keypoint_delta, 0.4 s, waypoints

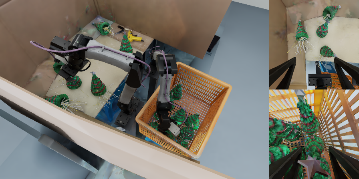R 230 1063 338, 38 82 -42, -73 0 -68, 61. L -308 667 524, -39 90 21, 45 -1 89, 90. Camera 968, 0 85 53, 100 0 0

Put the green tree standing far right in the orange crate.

R500482504504502511498507505 L500500500
